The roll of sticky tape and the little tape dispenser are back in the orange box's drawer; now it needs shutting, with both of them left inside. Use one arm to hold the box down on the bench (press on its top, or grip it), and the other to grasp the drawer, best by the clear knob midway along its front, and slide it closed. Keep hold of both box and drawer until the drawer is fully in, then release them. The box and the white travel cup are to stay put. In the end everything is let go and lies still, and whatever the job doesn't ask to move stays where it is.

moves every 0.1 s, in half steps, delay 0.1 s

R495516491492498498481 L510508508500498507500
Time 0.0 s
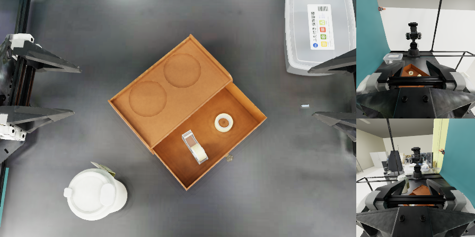C576 R546615290401489504503505600061 L463619291600499494494497400061

R491532482484496496481 L521518515501494513500
R484554470473494491489 L533524527504490521500
R479568466468494487500 L540522534503488524500
R482562471471496487500 L536516532501488521500
R483564473476500484500 L535516530500490519500
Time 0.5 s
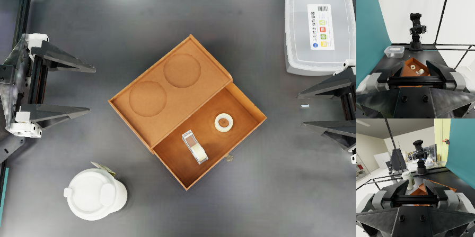C576 R543624285400495501500520598042 L467625294599514498499497400061

R481570472480504479500 L538514531500490519500
R480570468479504478500 L538516531503490520500
R483574468484508474500 L537518534501490521500
R482574471491514473500 L539520533499490522500
R482564474494514475500 L536518532501490521500
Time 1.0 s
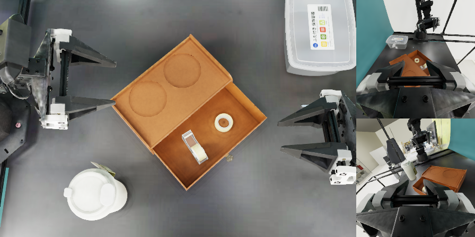C576 R540641279401513504509533594042 L475633299595532504505497400061

R480558475497518476500 L540522534500490523500
R478560476503524475500 L543528537500490526500
R485544479503518482500 L533518531500492519500
R485544479505520481500 L536522532498492520500
R484550482508526479500 L542532538497492525500
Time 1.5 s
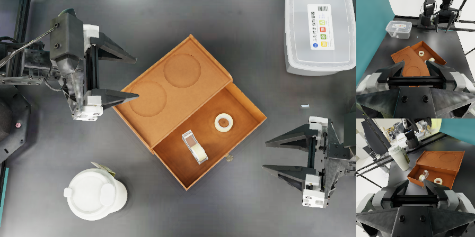C576 R536656273407533518528529591042 L482642305586551508511498401061

R483556480510530475500 L547544542497492530500
R485556479511532477500 L544548541495490531500
R488532488506524487500 L529526529498494520500
R490530492506524487500 L527528526498496520500
R490532492505526485500 L527532526498496520500
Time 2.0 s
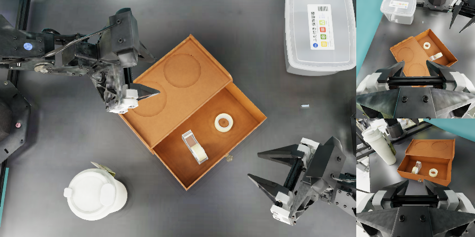C576 R534669271421546540551515585042 L489655310570570510515498401061

R492526491504522488500 L525524525498496515500
R493520493502520492500 L520518521498496513500
R492518495502518492500 L516516518498496513500
R492514495503516493500 L515516517500498512500
R493510497501514495500 L513510518501498509500
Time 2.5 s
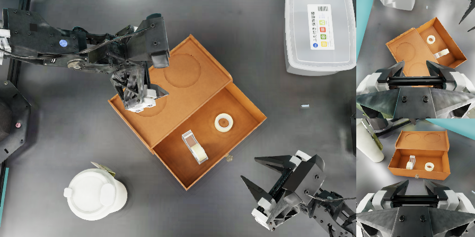C576 R533676270434552554566505575042 L492665313558581509517499401061

R493504497501512497500 L512502516500498504500
R495500499499510498500 L510496513499498503500
R493500500499508498500 L510494513499496503500
R493500500499508498500 L509496511
R494500501500508500500 L509496511501498502500
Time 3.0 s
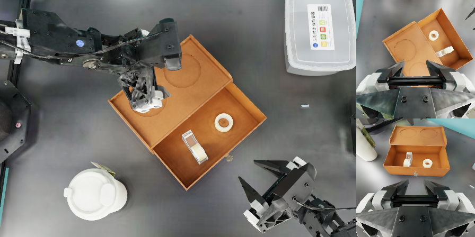C576 R533680270441554560572500570042 L493670313551586508517499402061

R495500503500510500500 L509494511501498502500
R493496504498508501500 L511490510
R492492502 L511484510
R492490502 L510480508
R492488502 L508480509
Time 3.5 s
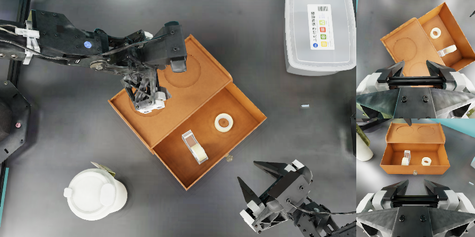C576 R533682270445555563575499566042 L493673314547588508517500402061

R493488504 L510478508
R494488501 L510480508
R496490500 L507480507
R496490498 L504484507
R497494499 L502488503
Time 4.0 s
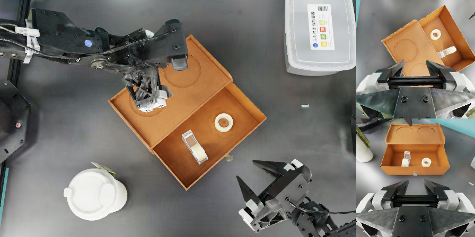C576 R532681270445555563575499566042 L494672314548587509518500402061

L502490503
L500494500
hold
hold
hold
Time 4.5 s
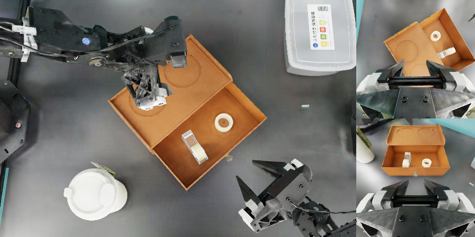C576 R532680270445554563575500566042 L494670315550586509518500402061

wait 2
R494512506 L498512501
R487522513 L495524503
R481532523 L491538505
R482538528 L487550506
R482536525 L487554501500500507500
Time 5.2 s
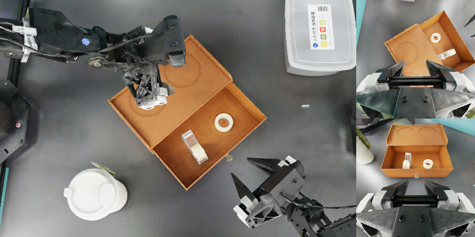C576 R529683272444554562575501566042 L495671315552585509519499402061

R486532520 L487548501500502507500
R491528515 L487544498499502505500
R495520510 L486536499497500507500
R496518509 L488534500499500505500
R495518510 L488534500500500507500
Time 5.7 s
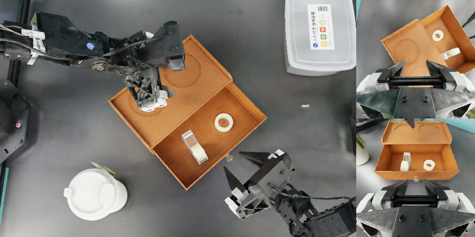C576 R526687276444554562575501566042 L495676316552585509519499402061

R495520510 L487536498500502507500
R493520511 L487536498500500507500
R494516509 L487536498499500505500
R499512505 L487530498499500505500
R501510502 L486526497497500507500
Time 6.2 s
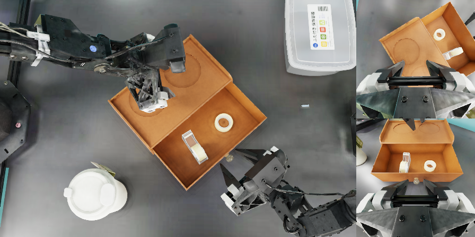C576 R524689277444554563575501566042 L495678316552585509519499402061

R503510501 L486524499500500507500
R501508502 L486522499500500507500
R503510501 L486522499500502507500
R501506502 L487522498500500507500
L490518499
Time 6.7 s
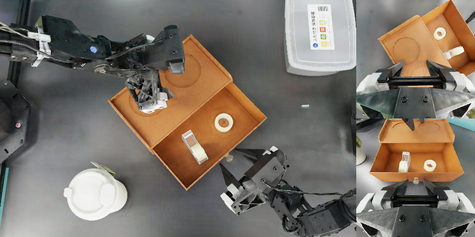C576 R524690278444554563575500566042 L494680316551585509518500402061

L493512500
L492512498
L495510499
L495510499
L496510498
L496510498
L495510499
L495508499
L495510499
L495510499
L495510499
L495510499
R500500500500500500460 L495510499
R500500500500500500460 L495510499
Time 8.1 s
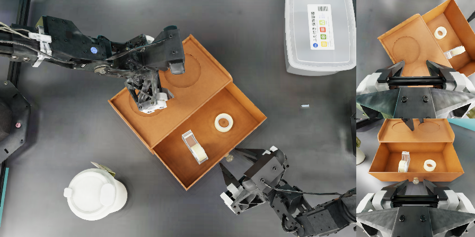C576 R524690278445555563575500566035 L494680316551586510519500402061

R500500500500500500473 L495510499
R502502499500500500484 L495510499
R500500500500500500484 L495510499
R502500499500500500484 L495510499
L495510499
L495508499
R490500511 L495510499
R481500523 L495510499
R465500542 L495510499
R452500555 L495510499
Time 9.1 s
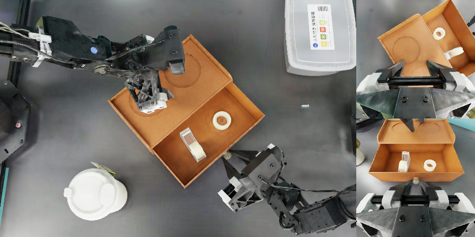C576 R523690280444554563575500566017 L494680316551586510519500402061

R444500562 L495510499
R449500559 L495510499
R462500542 L495510499
R470500535 L495510499
R472500531 L495510499
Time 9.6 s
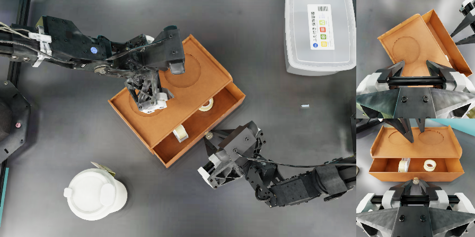C576 R513690291444554563575500566017 L494680316551586510519500402061

R474500530 L495510499
R478500525 L495510499
R482500520 L495510499
R488498514 L495510499
R489500513 L495510499
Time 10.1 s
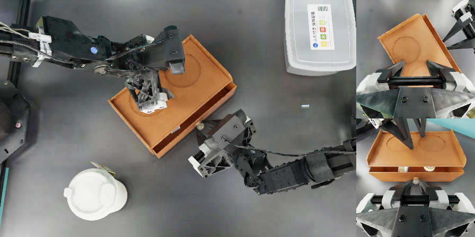C576 R508690296444554563575500566017 L494680316551586510519500402061

R487498513 L495510499
R486500516 L495510499
R486500516 L495508499
R489500513 L495510499
R493500507 L495510499
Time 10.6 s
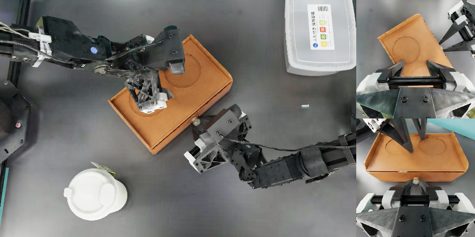C576 R506690299444554563575500566017 L494680316551586510519500402061

R496498505 L495510499
R496500505 L495510499
R496498505 L495510499
R496498505 L495510499
R496498505 L495510499
R498500504 L495510499
R497500502 L495510499
R498500504 L495510499
R498500504 L495510499
R498500504 L495510499
R498500504 L495510499
R498500504 L495510499
R498500504500502500540 L495510499
R498500501500500500540 L495510499
R509490492500500500536 L495492499
R518476480500500500516 L493474497
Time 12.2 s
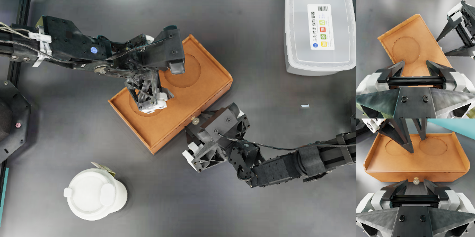C576 R506690299445555563575500566051 L494680316551586510519500402061

R528450469 L488442496
R534426456 L489410497
R531410455 L491384496500502493500
R529406459 L486378497502502492500
R523422472 L487398498502500492500
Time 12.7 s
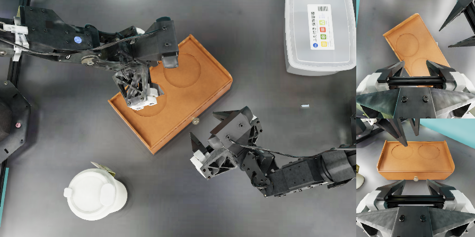C576 R510678294445555564576499565060 L489669315546588508518500402061

R519442481 L492418498502500492500
R512466486 L501444502500500493500
R506480487 L507462503500500493500
R503490486 L512472504502498492500
R502492487 L513472502502500492500
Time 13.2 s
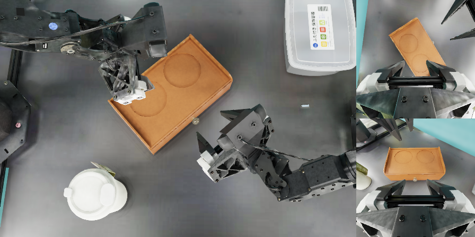C576 R513670293446555564576500565060 L485660314546588508518499402061

R502492487 L513474502502500492500
R502492487 L513474502502500492500
R501494490 L510480501
R501496495 L507486500
L504492500
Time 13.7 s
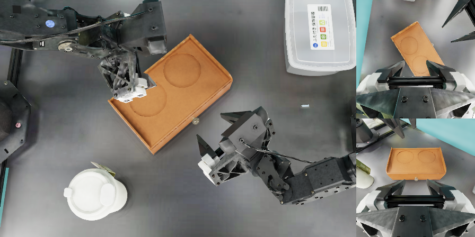C576 R513669291445555563576500566060 L486657315549587508518499402061

hold
hold
hold
hold
hold
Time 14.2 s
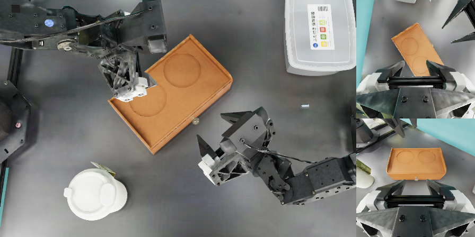C576 R513669291445555563575501566060 L487657315549586509518500402061

hold
hold
hold
hold
hold
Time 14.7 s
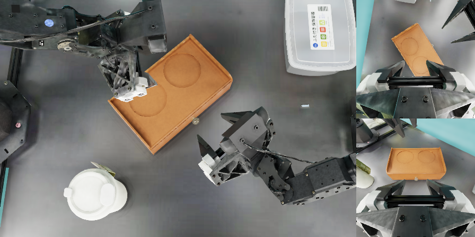C576 R513669291445555563576500566060 L487657315550586509518500402061

hold
hold
hold
hold
hold
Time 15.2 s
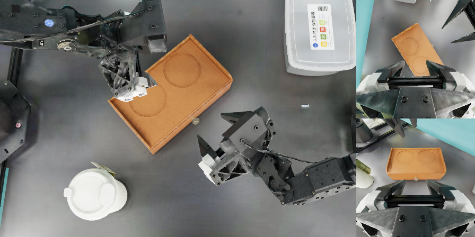C576 R513669291445555563576500566060 L487657315550586509518500402061

done
